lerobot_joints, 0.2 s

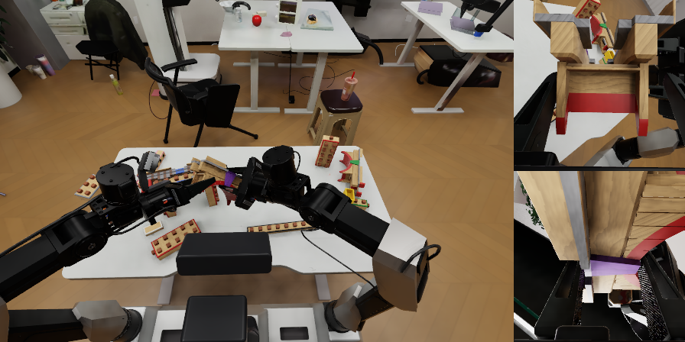R joints 48 93 -87 14 11 150, 262 2 341, 48 80 -36, -85 33 -41, 38. L joints -41 79 -68 3 -10 -38, 249 58 354, 62 -76 -20, -52 -58 63, 83. Camera -86 -54 804, 62 -4 -78, -4 -100 1
{"right_j1.pos": 48.4, "right_j2.pos": 93.1, "right_j3.pos": -87.1, "right_j4.pos": 14.4, "right_j5.pos": 11.0, "right_j6.pos": 149.9, "right_grip.pos": 41, "left_j1.pos": -41.0, "left_j2.pos": 79.0, "left_j3.pos": -68.4, "left_j4.pos": 2.7, "left_j5.pos": -10.4, "left_j6.pos": -37.8, "left_grip.pos": 88}

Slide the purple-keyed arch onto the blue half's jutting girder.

{"right_j1.pos": 45.9, "right_j2.pos": 91.2, "right_j3.pos": -81.1, "right_j4.pos": 8.7, "right_j5.pos": 12.0, "right_j6.pos": 143.0, "right_grip.pos": 0, "left_j1.pos": -37.9, "left_j2.pos": 75.1, "left_j3.pos": -69.9, "left_j4.pos": 8.6, "left_j5.pos": -13.2, "left_j6.pos": -37.0, "left_grip.pos": 89}
